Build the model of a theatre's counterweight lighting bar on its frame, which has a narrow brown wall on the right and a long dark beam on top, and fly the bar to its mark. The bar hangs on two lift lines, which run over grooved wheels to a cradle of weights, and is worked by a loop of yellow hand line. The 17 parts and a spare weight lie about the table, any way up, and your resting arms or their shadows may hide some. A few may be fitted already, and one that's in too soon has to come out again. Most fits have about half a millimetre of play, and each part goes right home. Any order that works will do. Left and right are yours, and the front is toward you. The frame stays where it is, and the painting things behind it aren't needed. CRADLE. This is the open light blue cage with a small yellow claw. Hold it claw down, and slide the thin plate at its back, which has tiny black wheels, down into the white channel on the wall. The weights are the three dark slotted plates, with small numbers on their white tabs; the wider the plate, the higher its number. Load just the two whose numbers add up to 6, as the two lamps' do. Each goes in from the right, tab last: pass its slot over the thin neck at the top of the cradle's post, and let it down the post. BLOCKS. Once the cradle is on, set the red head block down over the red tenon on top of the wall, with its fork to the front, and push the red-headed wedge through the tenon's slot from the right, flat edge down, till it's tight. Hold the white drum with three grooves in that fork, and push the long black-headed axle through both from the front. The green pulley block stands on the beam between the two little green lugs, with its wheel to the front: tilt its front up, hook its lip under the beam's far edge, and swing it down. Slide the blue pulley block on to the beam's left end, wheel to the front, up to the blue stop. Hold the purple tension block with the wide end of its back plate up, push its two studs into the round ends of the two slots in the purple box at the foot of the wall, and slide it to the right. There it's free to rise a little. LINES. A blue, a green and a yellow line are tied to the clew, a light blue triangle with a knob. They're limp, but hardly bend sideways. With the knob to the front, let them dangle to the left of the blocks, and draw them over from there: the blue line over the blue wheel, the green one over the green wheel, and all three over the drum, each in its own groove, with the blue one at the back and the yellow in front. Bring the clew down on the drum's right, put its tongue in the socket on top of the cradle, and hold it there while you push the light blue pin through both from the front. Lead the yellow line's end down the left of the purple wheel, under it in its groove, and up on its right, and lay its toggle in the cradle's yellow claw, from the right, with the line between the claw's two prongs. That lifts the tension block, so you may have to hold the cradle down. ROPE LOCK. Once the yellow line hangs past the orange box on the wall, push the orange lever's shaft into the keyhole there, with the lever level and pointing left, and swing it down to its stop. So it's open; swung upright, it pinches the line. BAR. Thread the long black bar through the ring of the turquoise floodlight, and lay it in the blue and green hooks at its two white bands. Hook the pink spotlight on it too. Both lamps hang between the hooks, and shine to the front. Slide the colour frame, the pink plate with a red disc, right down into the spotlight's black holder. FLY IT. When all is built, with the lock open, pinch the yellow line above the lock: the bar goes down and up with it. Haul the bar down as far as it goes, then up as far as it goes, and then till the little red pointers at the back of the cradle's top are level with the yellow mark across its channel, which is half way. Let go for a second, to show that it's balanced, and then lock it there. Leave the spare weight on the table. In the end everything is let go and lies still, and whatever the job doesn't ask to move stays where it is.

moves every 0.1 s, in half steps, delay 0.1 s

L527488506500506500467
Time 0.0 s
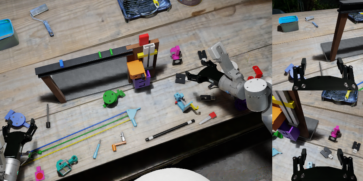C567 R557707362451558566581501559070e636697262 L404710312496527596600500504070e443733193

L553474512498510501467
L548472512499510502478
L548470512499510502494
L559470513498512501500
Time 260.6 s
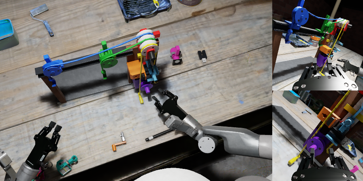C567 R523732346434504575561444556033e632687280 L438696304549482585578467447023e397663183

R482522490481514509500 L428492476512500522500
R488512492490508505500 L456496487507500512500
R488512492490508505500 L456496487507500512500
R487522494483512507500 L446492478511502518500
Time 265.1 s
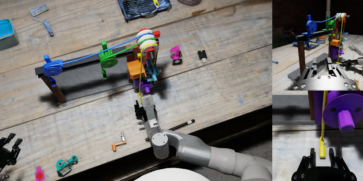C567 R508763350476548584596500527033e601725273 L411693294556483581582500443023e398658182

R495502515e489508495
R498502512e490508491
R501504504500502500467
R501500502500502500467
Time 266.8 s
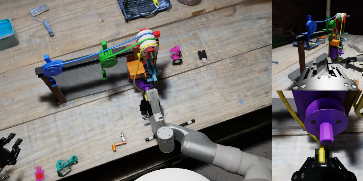C567 R516758355476551583596500527014e607722273 L411693294556483581582500443023e398658182

R540466512
R535464508
R531462507e521490492
R527458508e517492493
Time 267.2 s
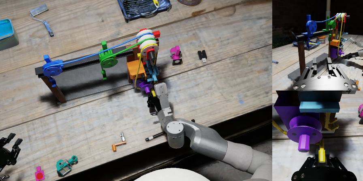C567 R522751357476550583596500527014e612718273 L411693294556483581582500443023e398658182

R524458505
R522454504
R517452505
R513450506
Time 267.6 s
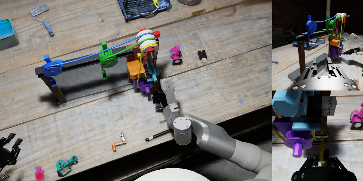C567 R526743357476551582596500528014e615716273 L411693294556483581582500443023e398658182

R509446505
R509466505
R505486506e495506496
R505498504e493508494
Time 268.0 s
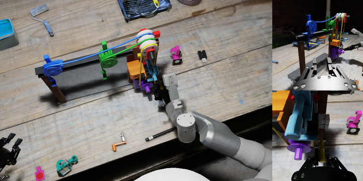C567 R527736358476551583596500528014e616715274 L411693294556483581582500443023e398658182

hold
hold
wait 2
R502492501
R502486501
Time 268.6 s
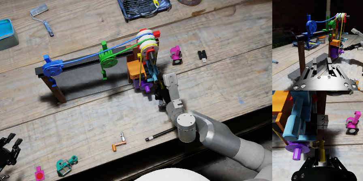C567 R527736358476551583596500528014e615716273 L411693294556483581582500443023e398658182

R500482500
R496480501
R492482500
R490482499e480518496
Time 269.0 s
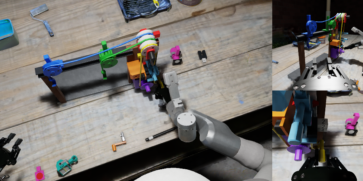C567 R527732358477551583596500527014e614717274 L411693294556483581582500443023e398658182

R489490497e477520493
R487500496
R489504497
R494510498
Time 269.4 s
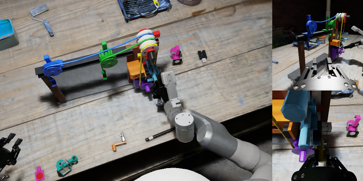C567 R524731357476550583596500527014e611719273 L411693294556483581582500443023e398658182

R496514499
R497514497e489514486
R497510497e489514486
R499508498
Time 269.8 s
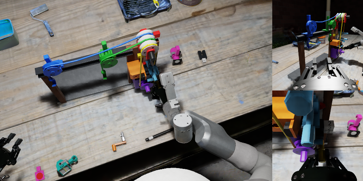C567 R524733357477550583596500527014e610720272 L411693294556483581582500443023e398658182

R500504500
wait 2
R500502500500500500514
R500502500500500500512
R500502500500500500509
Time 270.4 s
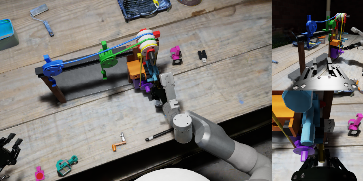C567 R524733357477550583596500527023e610721271 L411693294556483581582500443023e398658182

hold
hold
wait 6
R502492488 L515512500502506515500
R506486475 L531524501506514529500
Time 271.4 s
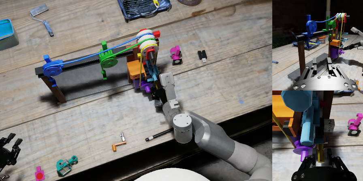C567 R524733356477550583596500527024e610721270 L412695294559486580581504441023e398659182

R509478463 L532522503507516531500
R512474460e501512469 L532522505507514531500
R507482475e492516472 L532520505509514534500
R503494490 L534522504509516532500
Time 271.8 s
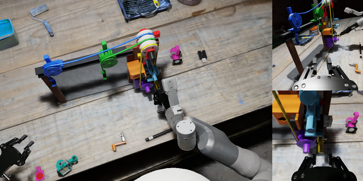C567 R526729350477550583596499527024e611722267 L420701294570499571569526432023e397662183

L532520503509516532500
L534522504509516532500
Re484514485 L534520504509516532500
Re480518482 L536520505507516531500
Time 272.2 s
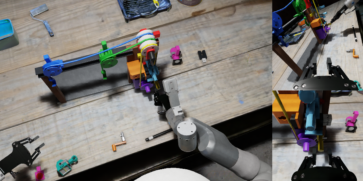C567 R526729350477550583596499527024e610724265 L428708294577516561549547426023e397665185

L536520505507516531500
L536520505509516532500
L536520505509516532500
Re480516484 L536520505507516531500
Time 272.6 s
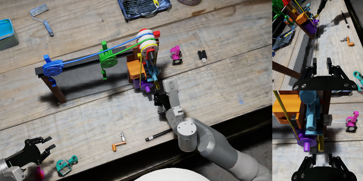C567 R526729350477551583596500527024e608725263 L434713294578531554529559424023e396667186

Re477518480 L536520505507518531500
R499504498 L536520507509518532500
L536520505509516532500
L538520505507516531500
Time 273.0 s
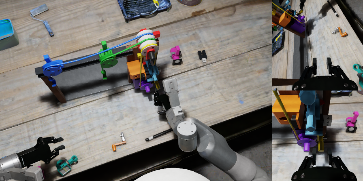C567 R526729350477550583596500527024e606727261 L441719295575548546503566425023e396670188

Re480514484 L538520505507518531500
Re478516483 L539520503509518532500
L539520503509516532500
L539522503507516531500
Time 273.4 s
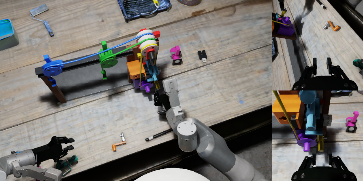C567 R526729350477550583596500527024e605728259 L448725295566563540478568430023e395674191

L539522503507518531500
L541520504507518531500
Re484510489 L541520504507518531500
Re484510489 L543520504507518531500
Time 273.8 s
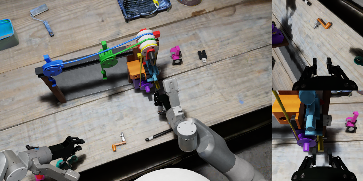C567 R526729350477550583596499527024e604728259 L455731295553577535453562437023e395680197

L543522503507518531500
L543522503507518531500
L541522502507518531500
L543522503507518531500
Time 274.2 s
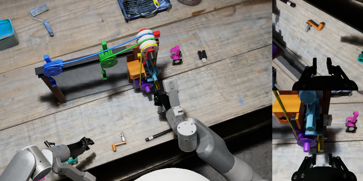C567 R526729350477550583596500527024e603729258 L462737296536587534431549447023e397688207

L546524501507518531500
L546524501508520530500
L546524501506520529500e516512572
L544524501505518531500e505470587
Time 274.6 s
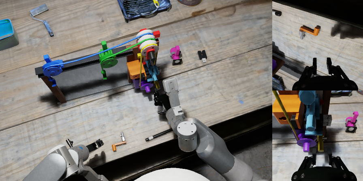C567 R526729350477550583596500527024e603729258 L469743296519592534415533458023e400692220

L537518503507518531500
L527512506506516527500
Re491506495 L524510505504512520500
Re491506495 L511506503504506514500
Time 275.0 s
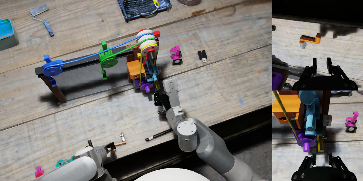C567 R526729350477550583596499527024e603729257 L476747296506593536407518469023e402685235

L508504502503506511500e507464538
L510506501503506511500e511464539
L511506503503506511500
L511506503503506509500
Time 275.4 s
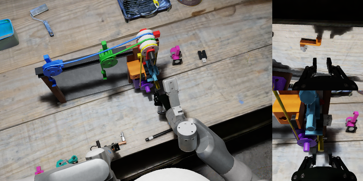C567 R526729350477550583596500527024e602730257 L478748297499593538404510473023e405678245

L510506503503504509500
L510508501501504511500e521462540
L508504502502504509500e519462535
L503500503
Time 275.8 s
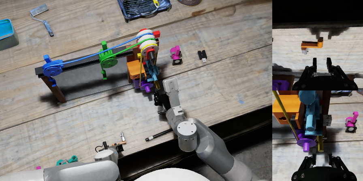C567 R526729350477550583596500527024e602730257 L480750297495592539403505475023e407674250

hold
hold
hold
L503524497488500498508
L504542493479502500508
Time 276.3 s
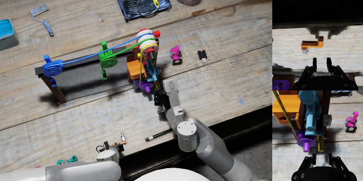C567 R526729350477550583596500527024e602730257 L480751297495593536403504476025e409672253

L504544495479502500505e518486524
L503538497485500500500e518476524
L496524507
L499520504498500501500
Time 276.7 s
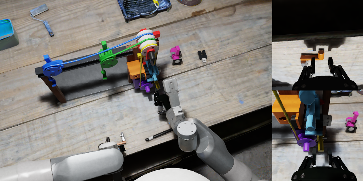C567 R526729350477550583596500527024e602730257 L480759296495596526403501476030e412670256

L500518500e512476514
L501518498496500499500e514466517
L494510507
L496510507
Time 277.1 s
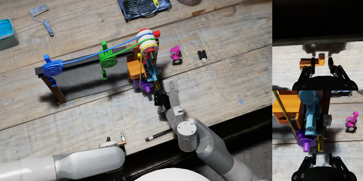C567 R526729350477550583596500527024e602730257 L480762296495597525403501476030e414667259

L499514504
L502514501e514478515
L501510498500500500470e512476514
L496498505501502502470
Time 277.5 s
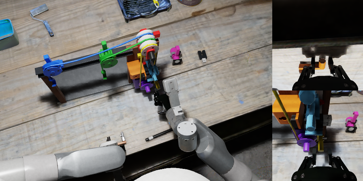C567 R526729350477550583596500527024e602730257 L480764297495597525403501476019e415665260

L499498502500500500482
L500500500500500500487
L500500500500500500487
L500500500500500500487
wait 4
R517480512507492506500 L501474502
R536458525514482510500 L503446505
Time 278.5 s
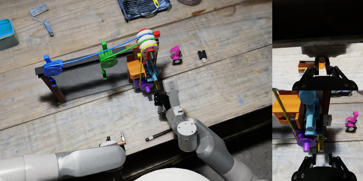C567 R526727350472548583595503530024e607727256 L480763297495597524403501476015e416662261

R559448532520480510500 L511426533
R563448527520478510500 L519422554e526436516
R556460517517480507500 L523430561504498501490e537434522
R548468512513484506500 L520438560
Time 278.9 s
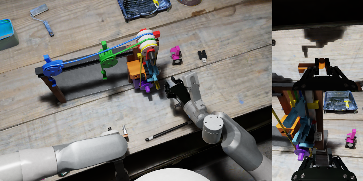C567 R536715355454533583588506546024e625715253 L483749304495597524403501475014e418654262

R543474511511486505500 L519446554
R529490509506494502500 L513468533e527458508
R528490504507492504500 L514468531e529452507
R529476502510486507500 L512454543501498502490
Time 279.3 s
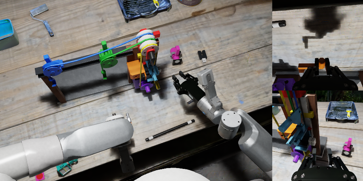C567 R541710356445524580583507555024e633706248 L487741312494597524403501475014e424646264

R542478506511486505500 L519446554
R528490504507492504500 L513466533
R529492502507494504500 L514468531e531458501
R528480496510486507500 L518458539500498500490e541450504
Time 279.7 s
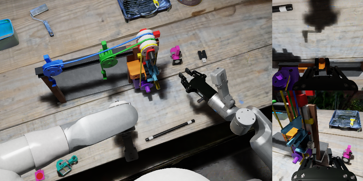C567 R546705356437516576577507563024e635703242 L490733319495597523404502474014e430641266

R538480499512486510500 L517442555
R527492502505494506500 L509466532
R528492498507492504500 L514468531
R530480490512484510500 L518458539e539472503
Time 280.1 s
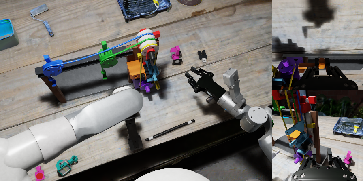C567 R551701355429507570570506571024e636702239 L492725328494597525404501473014e437635267

R537484494510488509500 L520456544502498499490e543468503
R540484491512486510500 L512468543
R539482487514484510500 L511484534
R538488491512488510500 L510492528
